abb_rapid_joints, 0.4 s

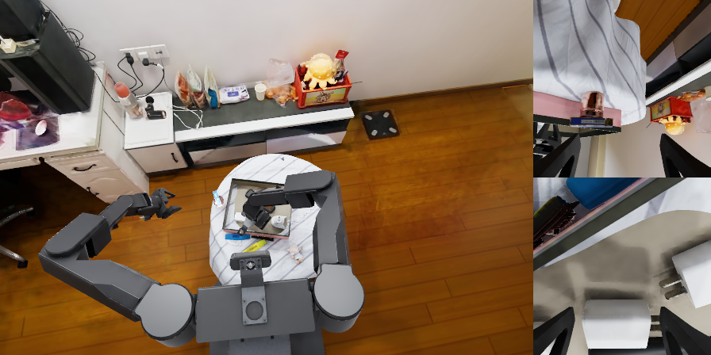R joints -71 9 113 -81 -37 48 53, 365 -14 32, 9 -8 -99, 67 74 0, 68. L joints 76 -61 -112 76 -121 37 4, 440 326 114, 29 -57 -77, 89 45 0, 64. Camera -14 -35 1238, 43 -3 -90, -8 -100 -1
T_ROB_R: MoveAbsJ [-71.1,9.1,112.9,-81.3,-37.3,48.4,52.7], vmax, fine, tool0;
T_ROB_R: g_MoveTo 68.3;
T_ROB_L: MoveAbsJ [76.4,-61.1,-112.4,76.2,-120.8,37.5,4.0], vmax, fine, tool0;
T_ROB_L: g_MoveTo 64.2;

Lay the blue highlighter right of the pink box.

T_ROB_R: MoveAbsJ [-74.7,9.7,111.8,-85.5,-43.6,48.5,57.4], vmax, fine, tool0;
T_ROB_R: g_MoveTo 69.5;
T_ROB_L: g_MoveTo 65.4;
